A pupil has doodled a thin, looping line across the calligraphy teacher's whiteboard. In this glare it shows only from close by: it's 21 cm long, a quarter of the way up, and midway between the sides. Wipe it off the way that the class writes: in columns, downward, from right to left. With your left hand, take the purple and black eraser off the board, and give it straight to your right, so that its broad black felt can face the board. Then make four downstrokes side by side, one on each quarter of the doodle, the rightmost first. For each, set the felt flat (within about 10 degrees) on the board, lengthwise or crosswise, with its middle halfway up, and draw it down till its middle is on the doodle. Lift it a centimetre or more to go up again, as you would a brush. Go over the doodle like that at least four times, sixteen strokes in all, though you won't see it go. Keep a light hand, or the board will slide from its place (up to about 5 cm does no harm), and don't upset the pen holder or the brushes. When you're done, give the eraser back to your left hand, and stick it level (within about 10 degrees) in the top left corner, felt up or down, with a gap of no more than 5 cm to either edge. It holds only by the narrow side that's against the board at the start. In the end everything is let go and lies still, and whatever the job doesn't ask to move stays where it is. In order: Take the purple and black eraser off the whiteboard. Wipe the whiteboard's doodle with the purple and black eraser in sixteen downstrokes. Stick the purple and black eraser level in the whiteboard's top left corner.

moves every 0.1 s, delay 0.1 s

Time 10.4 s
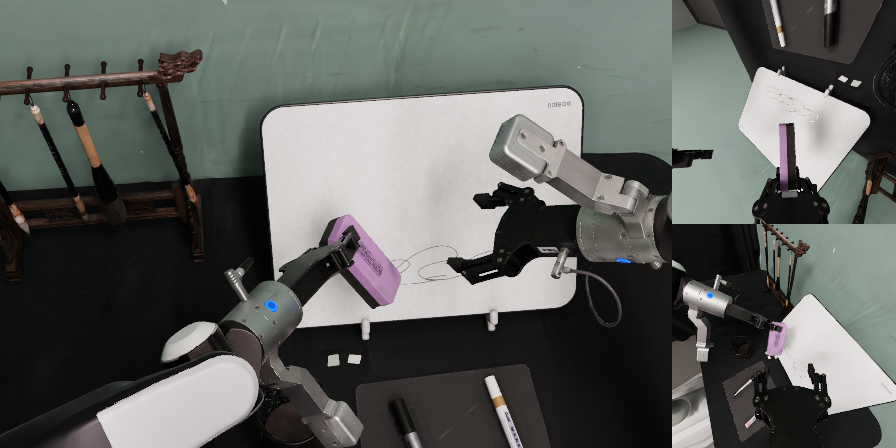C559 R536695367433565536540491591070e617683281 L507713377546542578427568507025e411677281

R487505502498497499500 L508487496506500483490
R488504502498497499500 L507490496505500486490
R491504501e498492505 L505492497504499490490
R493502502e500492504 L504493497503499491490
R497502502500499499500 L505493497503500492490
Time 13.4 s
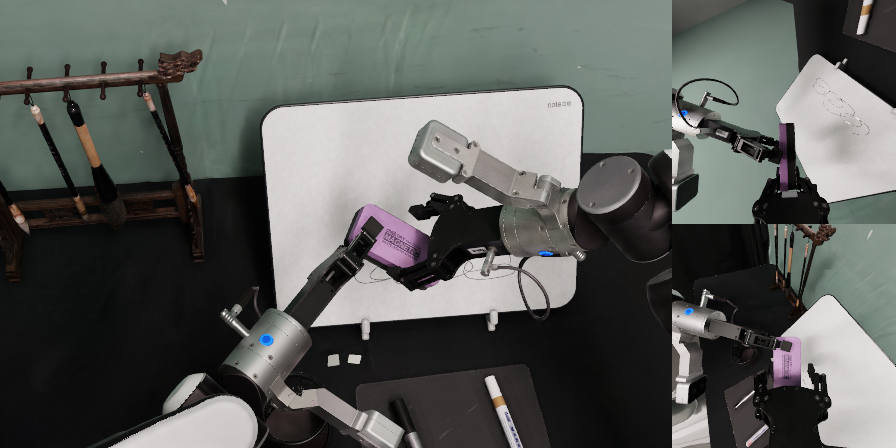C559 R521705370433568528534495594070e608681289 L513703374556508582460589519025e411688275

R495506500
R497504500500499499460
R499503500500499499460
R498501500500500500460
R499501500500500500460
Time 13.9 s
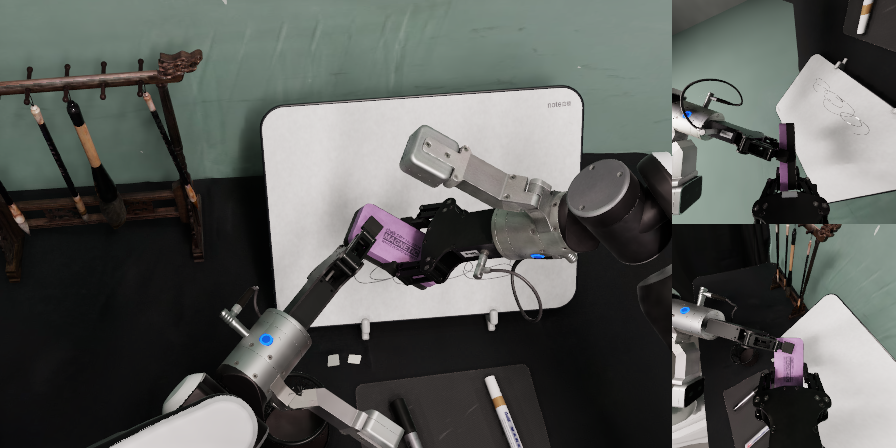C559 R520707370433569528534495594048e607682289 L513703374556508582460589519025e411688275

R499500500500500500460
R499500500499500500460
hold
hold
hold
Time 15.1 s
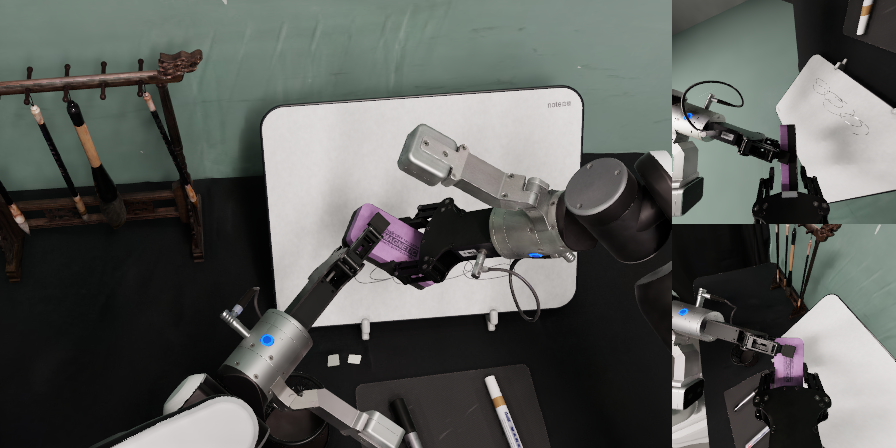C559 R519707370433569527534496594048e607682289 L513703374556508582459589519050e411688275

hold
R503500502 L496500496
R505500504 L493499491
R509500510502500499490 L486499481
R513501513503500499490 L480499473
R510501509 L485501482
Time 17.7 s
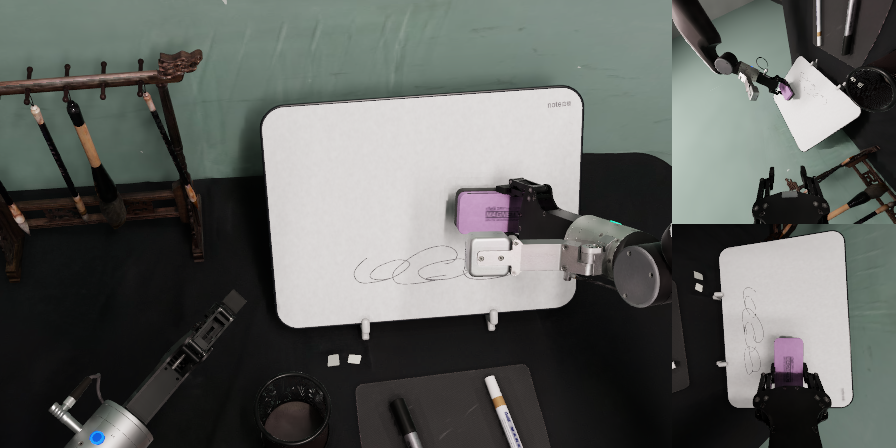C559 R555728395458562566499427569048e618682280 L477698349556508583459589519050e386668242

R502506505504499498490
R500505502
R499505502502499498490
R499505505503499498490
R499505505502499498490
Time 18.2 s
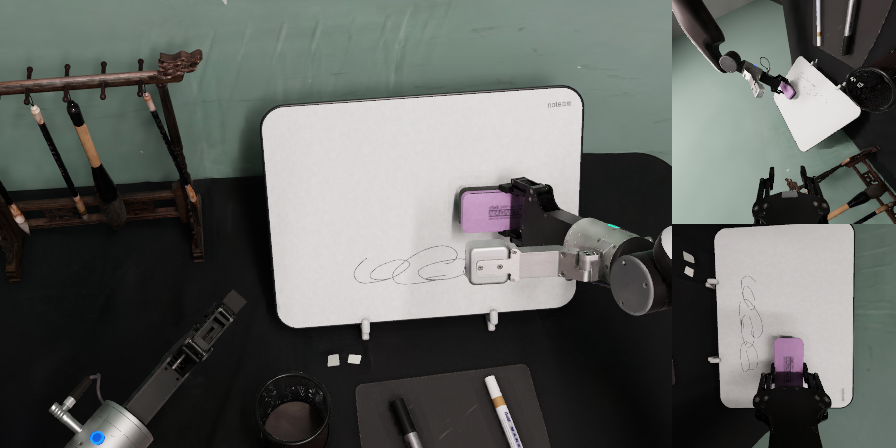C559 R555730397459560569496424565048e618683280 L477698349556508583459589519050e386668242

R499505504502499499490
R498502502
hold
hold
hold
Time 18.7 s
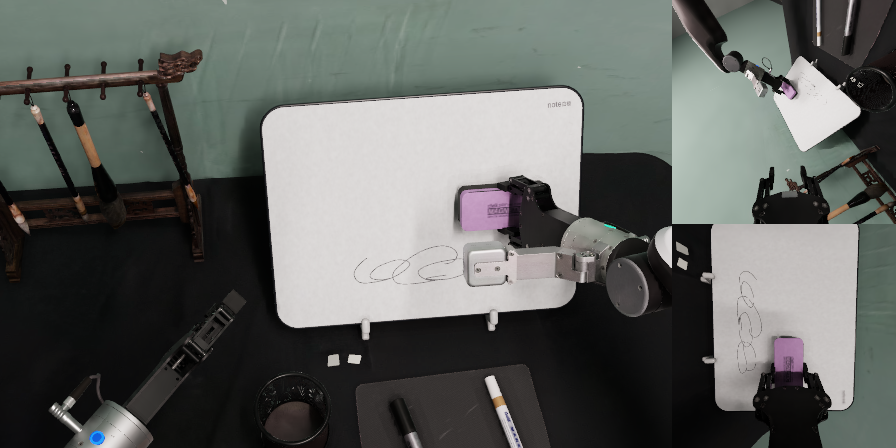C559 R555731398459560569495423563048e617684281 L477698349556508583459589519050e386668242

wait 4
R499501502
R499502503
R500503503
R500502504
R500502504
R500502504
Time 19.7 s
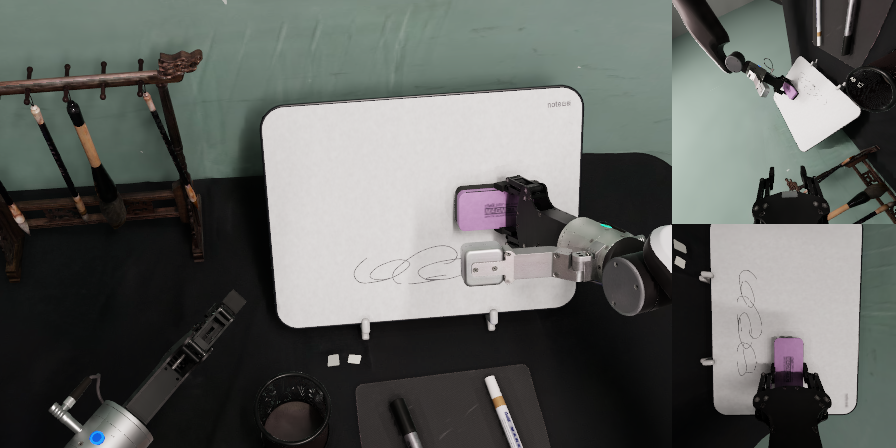C559 R555733399459559569495423563048e616684282 L477698349556508583459589519050e386668242

R500503503
R500504503
R500505503
R501506503
R501506502
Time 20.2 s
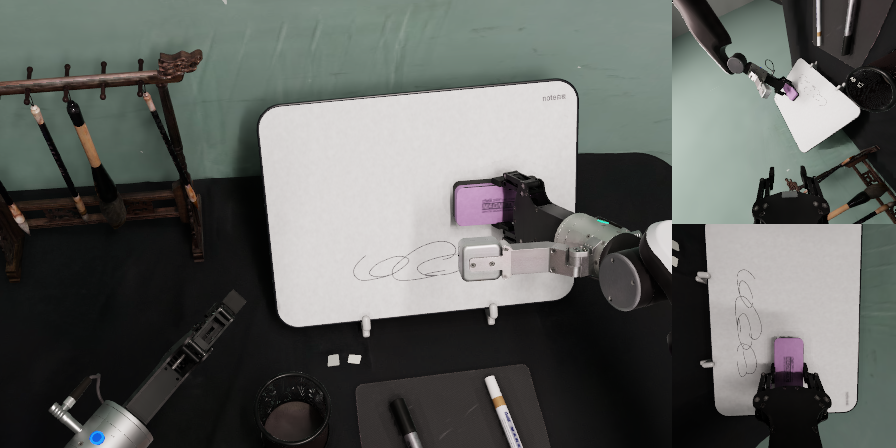C559 R554733401458559570495422563048e614685283 L477698349556508583459589519050e386668242

R500500500500500500490
R500500500
hold
R502501501
hold
R503503498499499499490
R504506496499497499490
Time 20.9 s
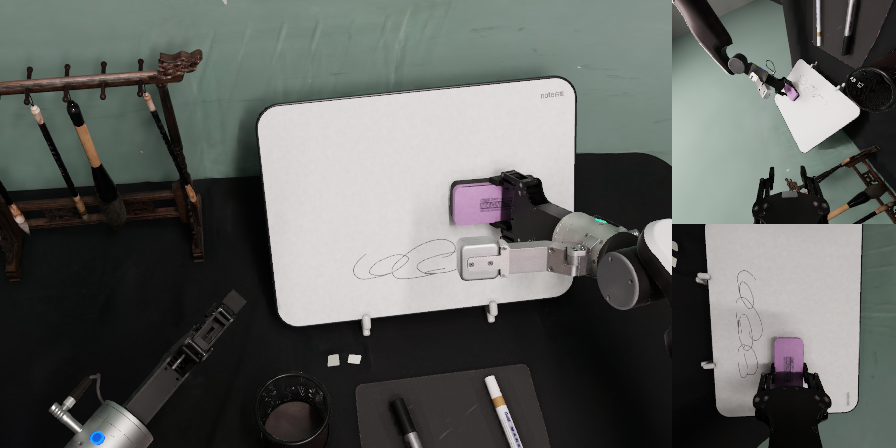C559 R553733401458559569494422563048e614685282 L477698349556508583459589519050e386668242

R505517488
R507527481
R507528481
R507527481
R507530478
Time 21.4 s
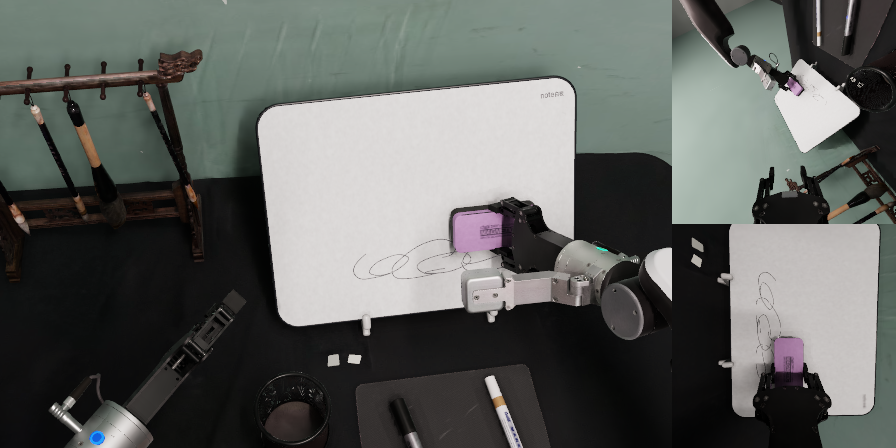C559 R554742394456558568493422562048e617687278 L477698349556508583459589519050e386668242

R506525482
R504508485
R502495485
R489476500
R478463516
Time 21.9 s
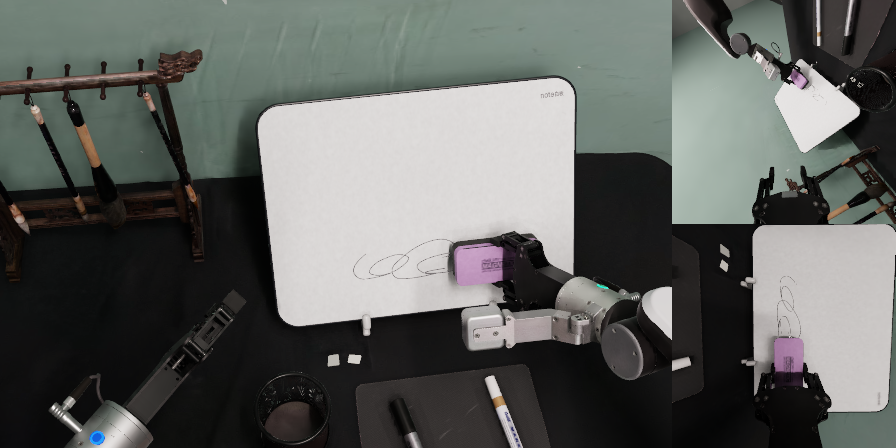C559 R554746387457560567492423563048e620688275 L477698349556508583459589519050e386668242

R469453530
R470457535
R478475528
R486492519
R497510505
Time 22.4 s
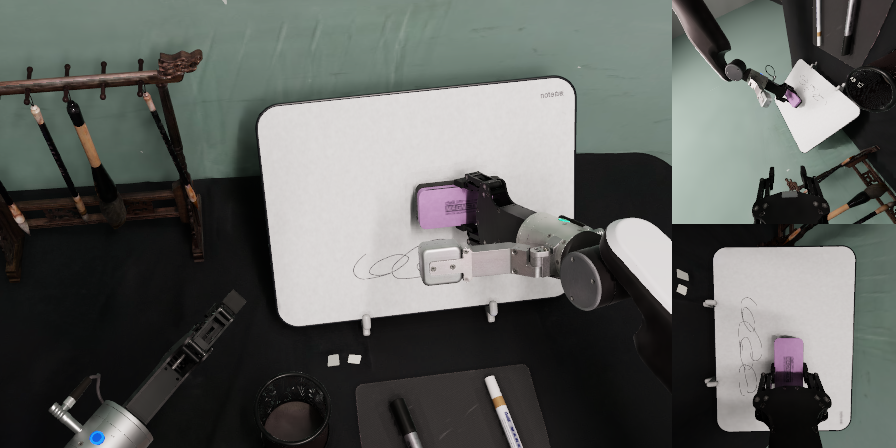C559 R542731400457559568492423563048e611685285 L477698349556508583459589519050e386668242

R500517496
R503526485
R505530479
R506526482
R507527481
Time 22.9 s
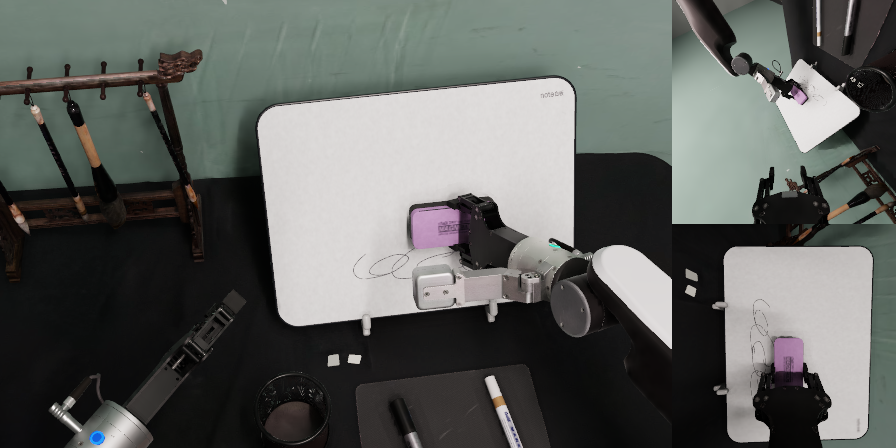C559 R541740394456558568493422562048e612689282 L477698349556508583459589519050e386668242

R507531478
R507525482
R505509485
R503495486
R489476500
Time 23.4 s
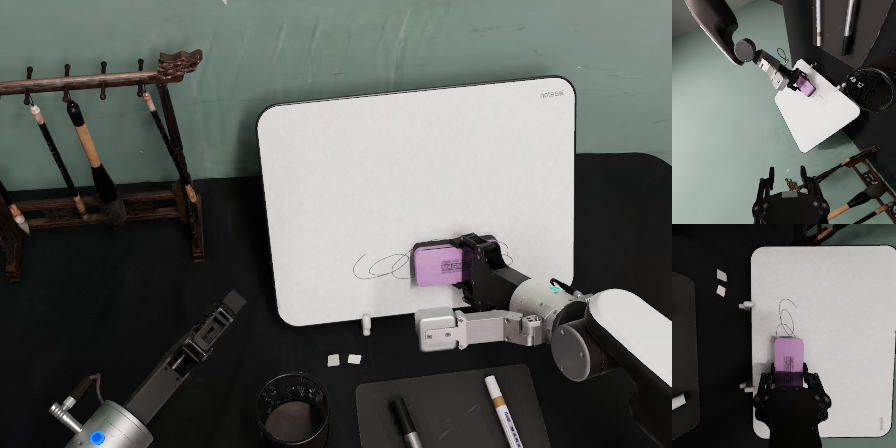C559 R542747387457559568492422563048e614690279 L477698349556508583459589519050e386668242

R478463516
R469453530
R469457534
R478475528
R486492519
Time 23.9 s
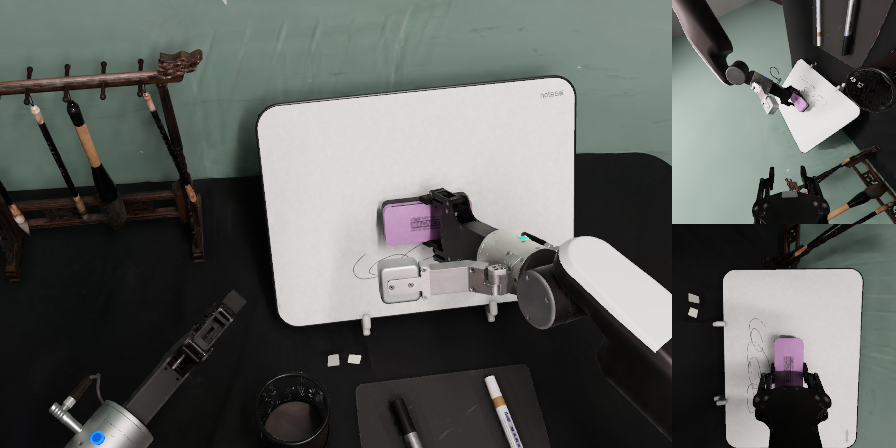C559 R529730397457559568492423563047e607687287 L477698349556508583459589519050e386668242

R497510505
R500517496
R503526485e505515489
R505530479e509517485
R506526482
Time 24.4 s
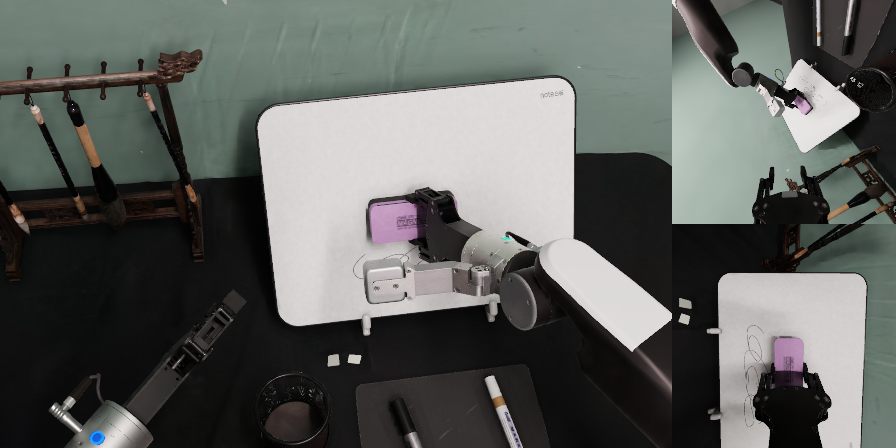C559 R527737395456558568492422562047e604690287 L477698349556508583459589519050e386668242

R507526482
R508529480
R507525483
R505509485
R503496485
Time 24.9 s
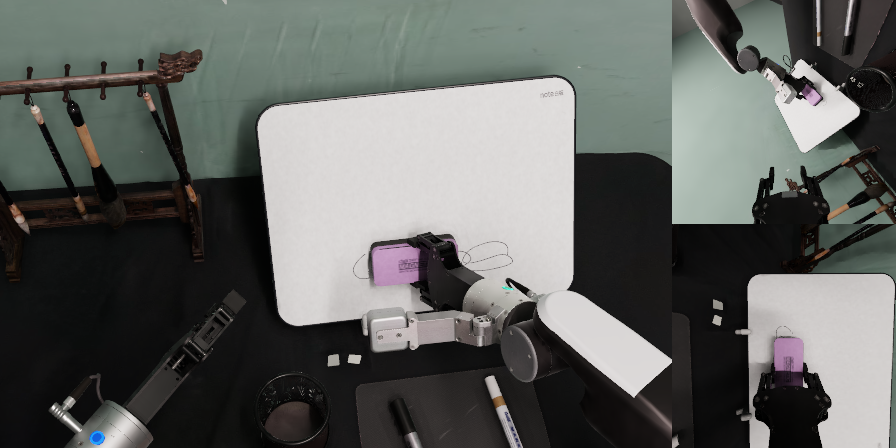C559 R529747387456559568493422562047e608694282 L477698349556508583459589519050e386668242

R489476500
R478463516
R469454530
R469457535
R478476528
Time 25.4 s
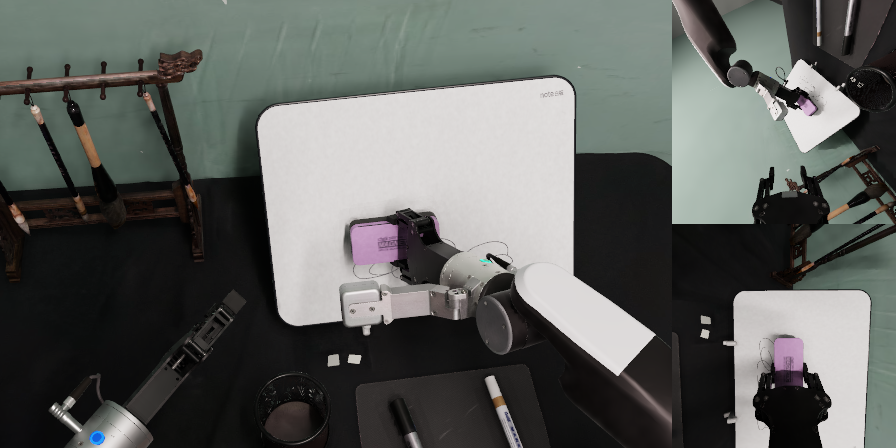C559 R519733393457560567492423563047e602691287 L477698349556508583459589519050e386668242

R486492519
R496510505
R500517495
R503525486
R505526483
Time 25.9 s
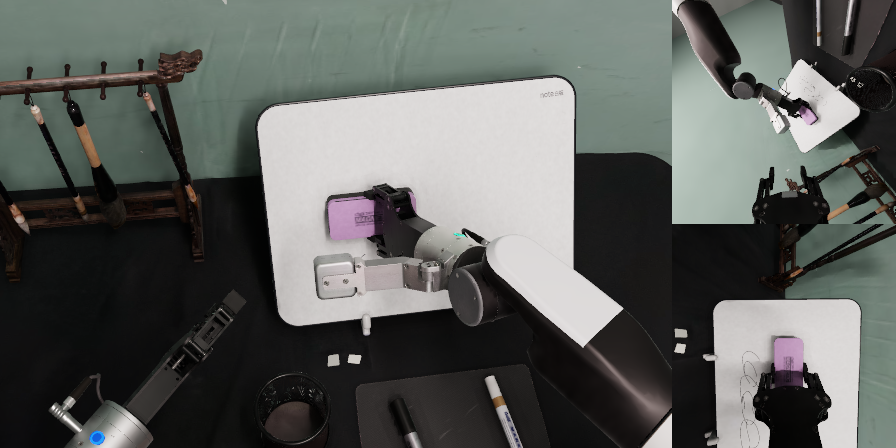C559 R514734396456558568493422562047e596690291 L477698349556508583459589519050e386668242

R506526483
R506519489
R506516491
R507516491
R507516491
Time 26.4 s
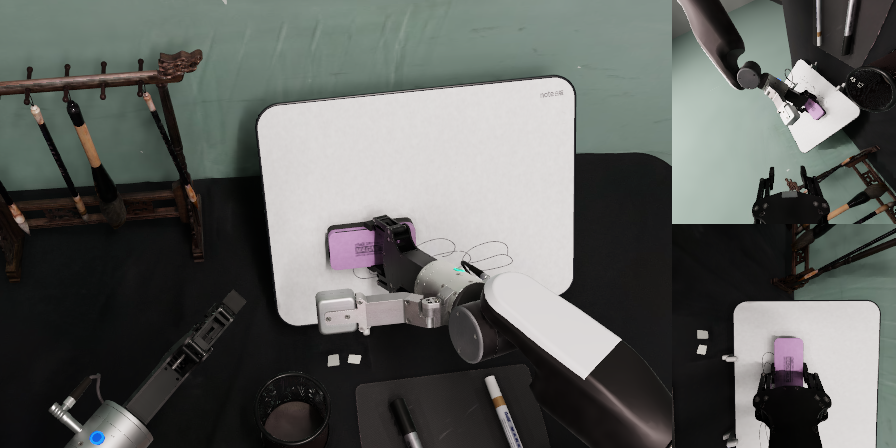C559 R515742389456558568493422562047e599694287 L477698349556508583459589519050e386668242

R506514493
R506512495
R506511495
R506511494
R506511494
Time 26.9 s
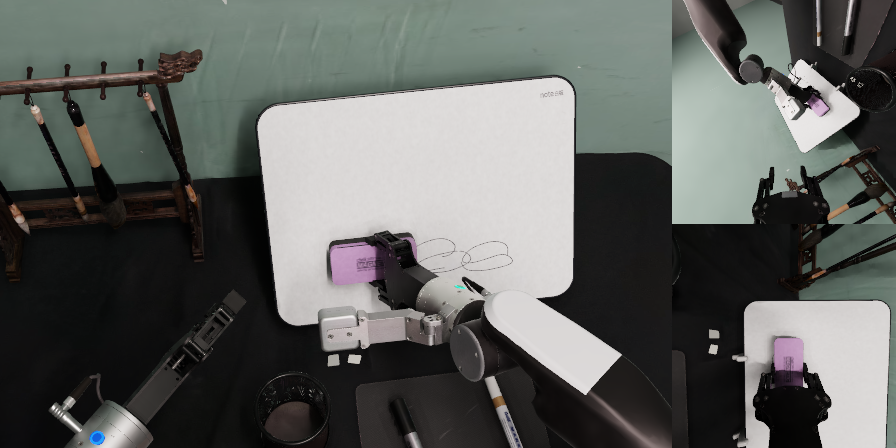C559 R515746386456558568493422562047e600696285 L477698349556508583459589519050e386668242

R505510496
R505507498
R505505499
R505505500
R505504500
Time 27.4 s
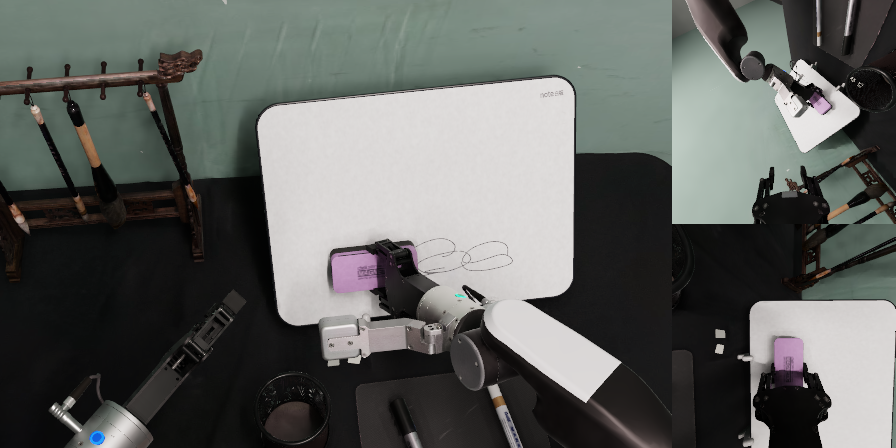C559 R515747385456559568493422562047e601697285 L477698349556508583459589519050e386668242

R505504500
R504503500
R503503500
R503502501
R503502501
R502502500
hold
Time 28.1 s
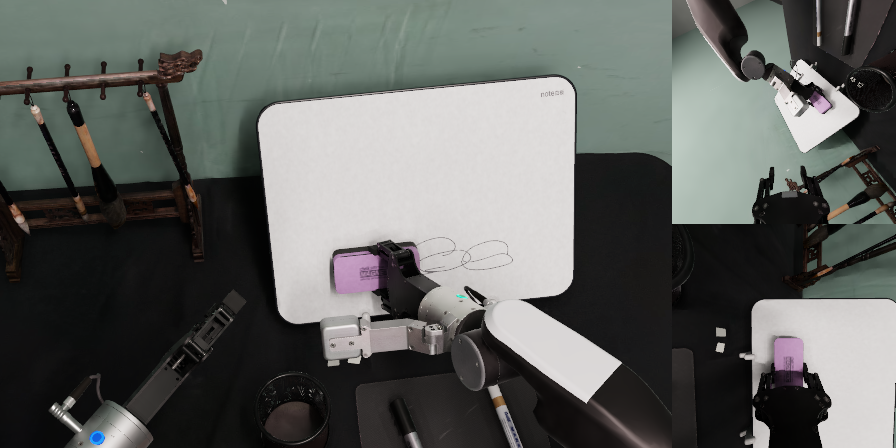C559 R516748385456559568493422563047e602696284 L477698349556508583459589519050e386668242

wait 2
R503495494
R505490488
R513482496
R521478507
R523477513
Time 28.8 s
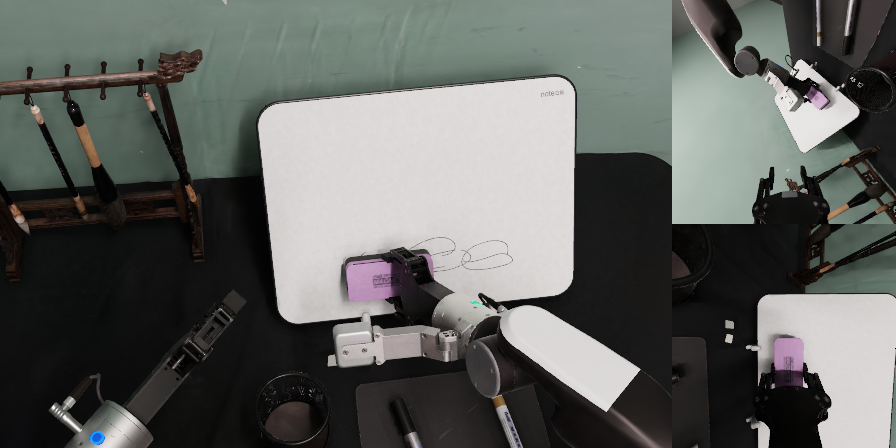C559 R522746383458561567492424564047e606695283 L477698349556508583459589519050e386668242

R522477513
R524477513
R527476516
R526477517
R526478519
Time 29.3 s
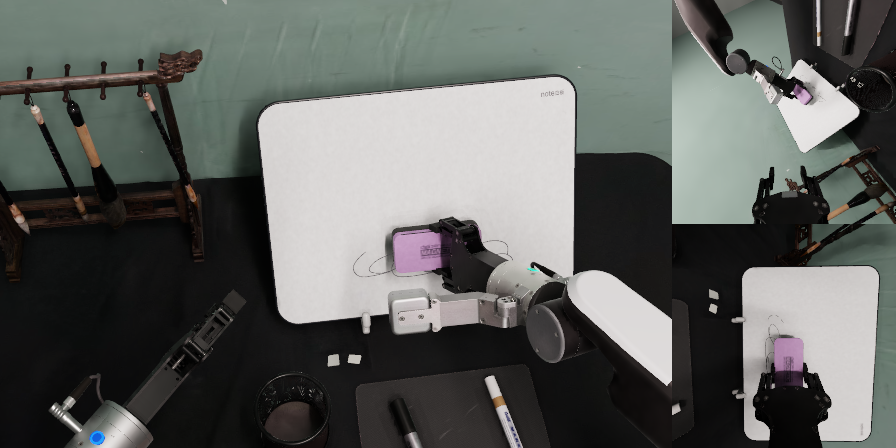C559 R536738389458561567492424564047e612690281 L477698349556508583459589519050e386668242

R526479519
R526480520
R526481521
R524482521
R515489519
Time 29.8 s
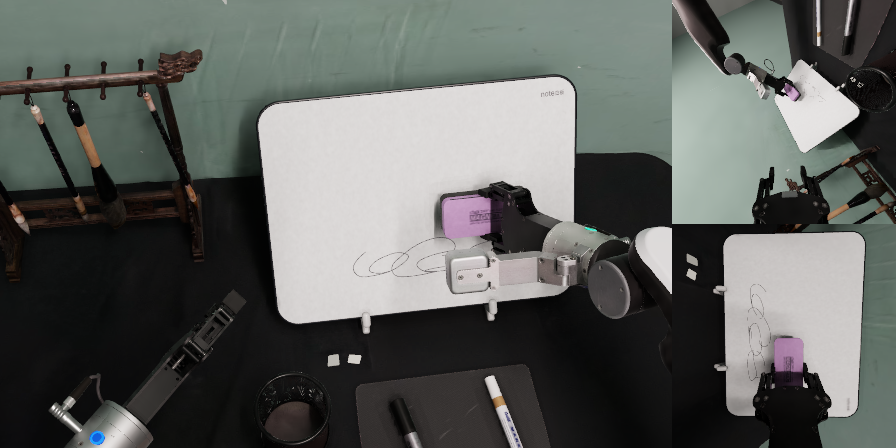C559 R551732398458561567492424564047e615686282 L477698349556508583459589519050e386668242

R506495517
R497504506
R494511496
R495521485
R498528478
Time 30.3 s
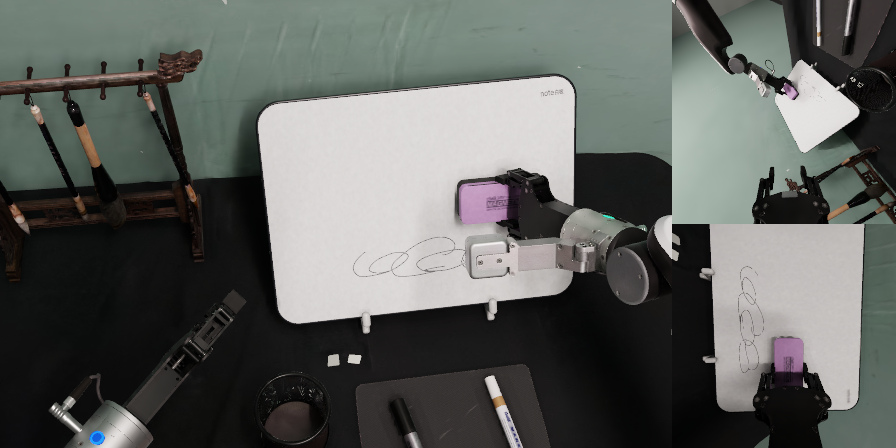C559 R555735400457559569493422562047e614686282 L477698349556508583459589519050e386668242

R499524481
R499524481
R499526478
R499522482
R497505485
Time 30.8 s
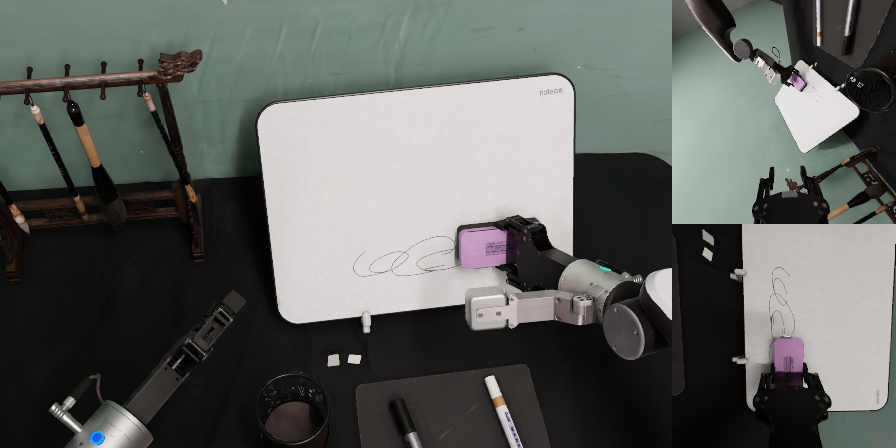C559 R556748391457559568493423563047e618689277 L477698349556508583459589519050e386668242

R495491485
R482471500
R470458516
R461448530503499502490
R462452534502499502490
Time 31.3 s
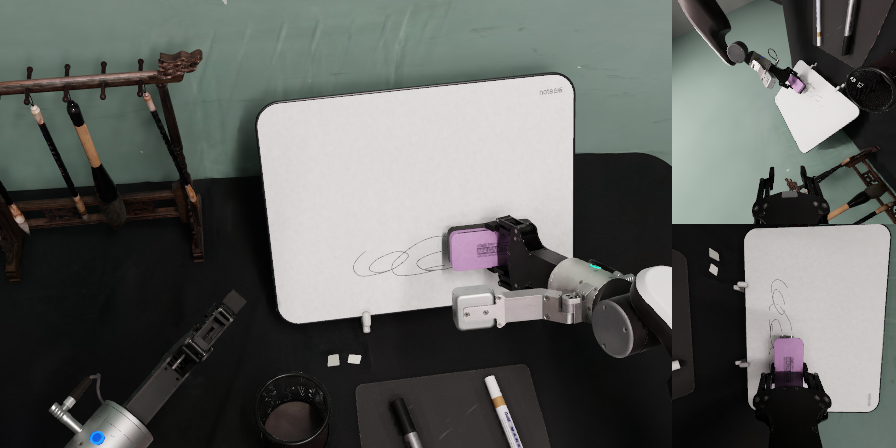C559 R549738393459561567492424565047e616688279 L477698349556508583459589519050e386668242

R471470528
R479486520503499501490
R489505505
R491512495
R495520485
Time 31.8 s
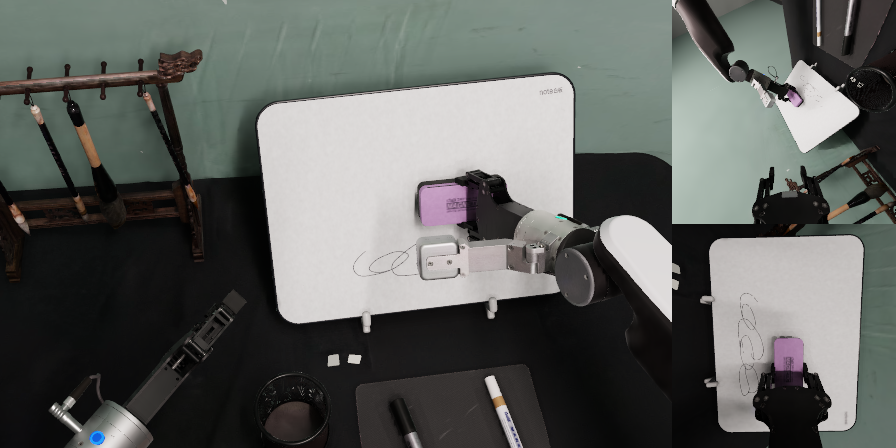C559 R543733401459560569493423563047e609687285 L477698349556508583459589519050e386668242

R498526478
R499522482
R499522482
R500526478
R500522481
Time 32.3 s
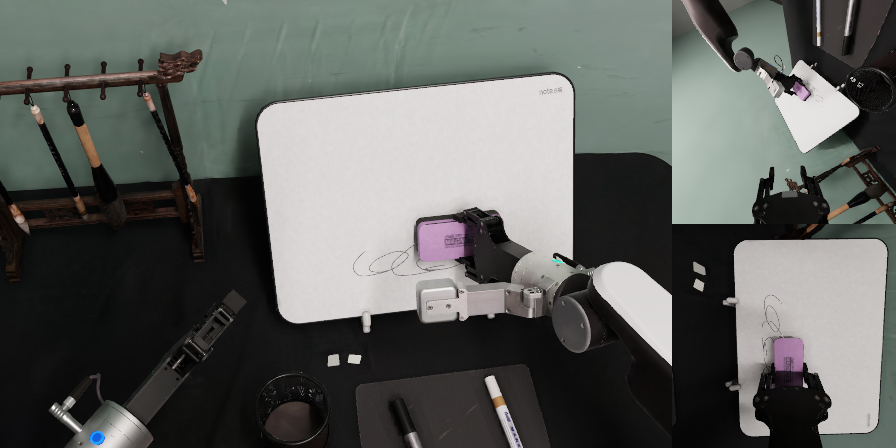C559 R543744392458559569493422562047e612691280 L477698349556508583459589519050e386668242

R497505485e505506490
R495491485e508502491
R481470500
R471457517
R462448530502498502490
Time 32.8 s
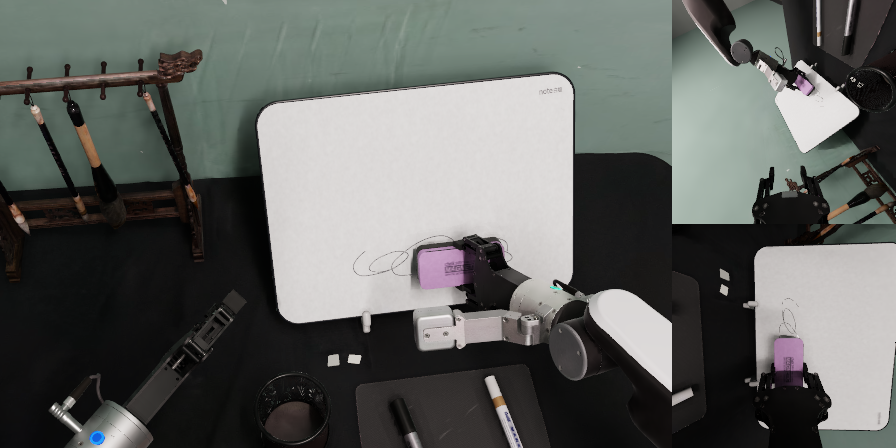C559 R541744387459562567492424565047e614692278 L477698349556508583459589519050e386668242

R462451535502498502490
R471469528502499502490
R478487519502499502490
R489505505
R492511495
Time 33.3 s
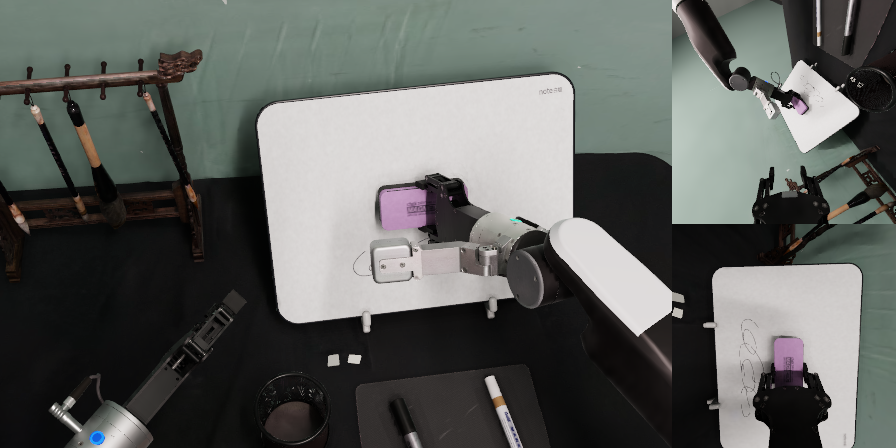C559 R530733400458561568493423564047e603689288 L477698349556508583459589519050e386668242

R495520484
R498528477
R500524481
R500524481
R501527478
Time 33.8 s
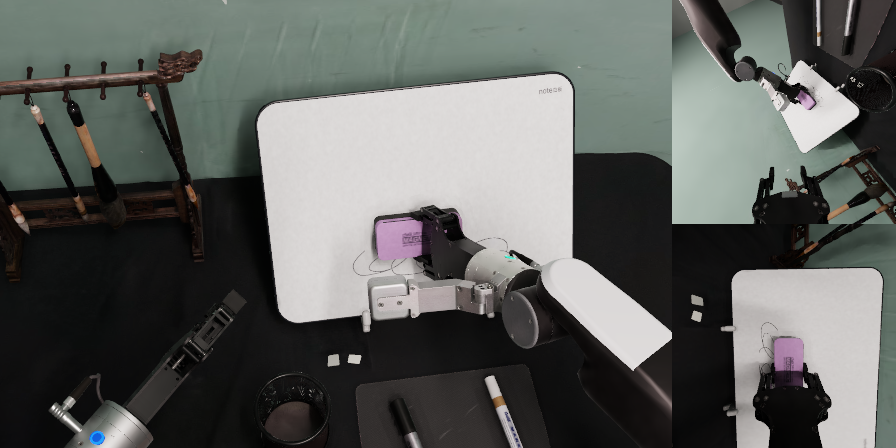C559 R529741393457559568493423563047e606693284 L477698349556508583459589519050e386668242

R500522481
R498505484
R496491485
R482471500
R470458516
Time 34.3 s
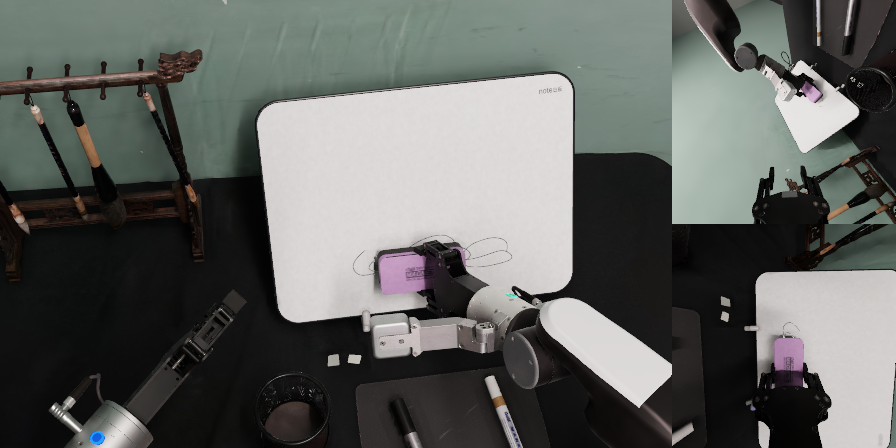C559 R530746385459562567492424565047e607694282 L477698349556508583459589519050e386668242

R462449529503498502490
R462451534503499502490
R471470527
R479487518
R490505505
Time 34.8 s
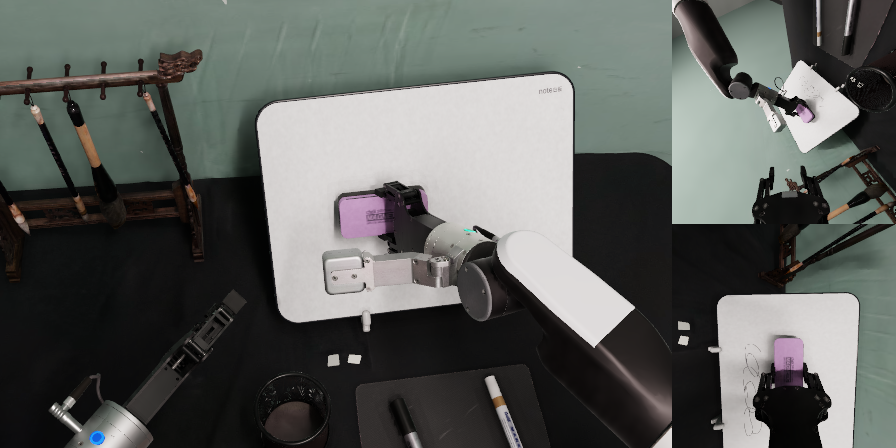C559 R518732397459561568492423564047e597690291 L477698349556508583459589519050e386668242

R492511495
R495520484
R498527478
R500522482
R500519484
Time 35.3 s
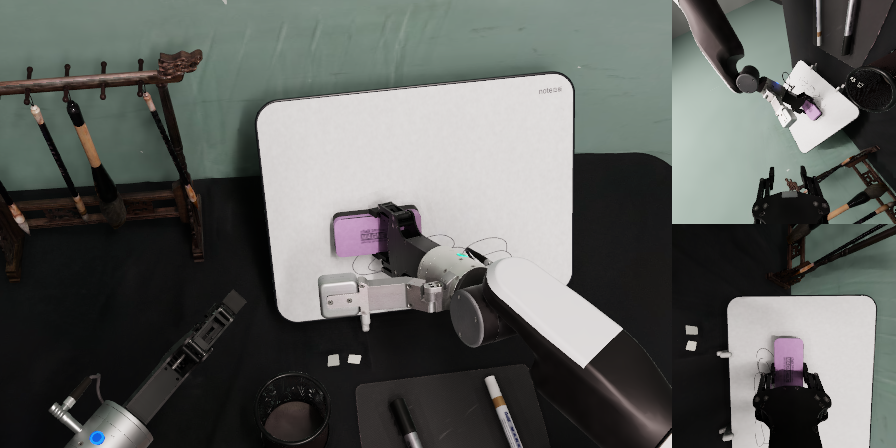C559 R516741392458559568493422563047e598694288 L477698349556508583459589519050e386668242

R500517485
R499516486
R499513489
R499510491
R501500488
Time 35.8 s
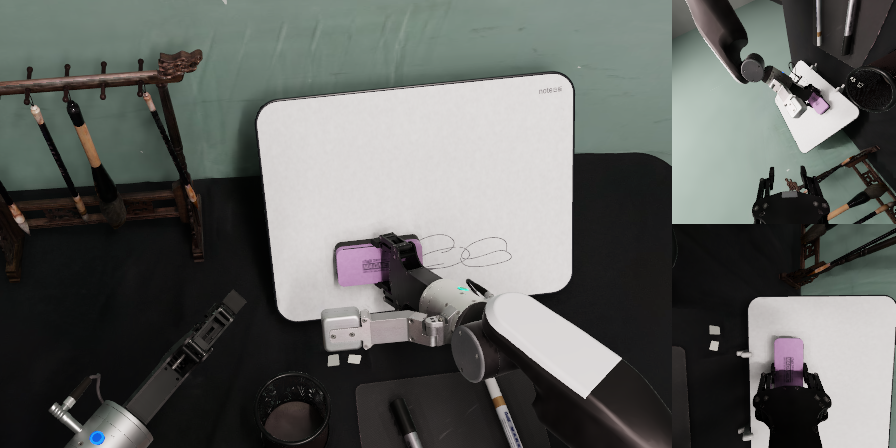C559 R517747387458559568493422563047e601697284 L477698349556508583459589519050e386668242

R503491485
R499488491
R496492498
R496494500
R496494501
